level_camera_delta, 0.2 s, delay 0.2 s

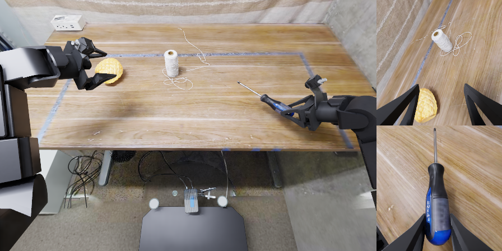R 317 442 310, -52 68 51, 72 3 69, 32. L -236 334 395, 57 51 64, 39 52 -76, 63. Base. Camera 517, 0 87 50, 100 0 0

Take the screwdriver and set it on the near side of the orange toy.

R424443511511478505468 L569476460524529523501 B500500499
